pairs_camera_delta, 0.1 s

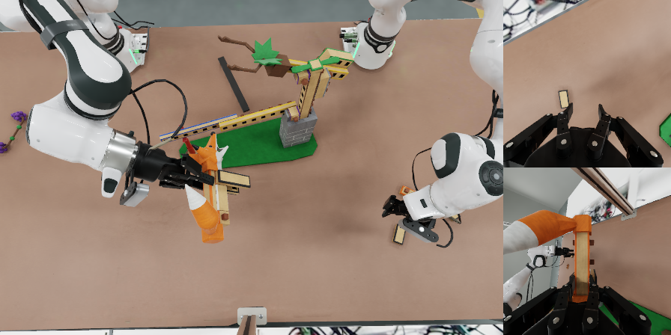R -109 36 707, 80 33 50, -59 40 70, 31. L 435 158 915, -15 39 91, -85 -52 9, 58. Camera 1046, -2 -34 -94

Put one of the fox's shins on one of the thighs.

R: position x=+0 y=+0 z=+0 rotation rx=+0.0 ry=-0.1 rz=+0.0 grip=-31 | L: position x=+27 y=+21 z=+26 rotation rx=+2.7 ry=+3.5 rz=-5.6 grip=-1
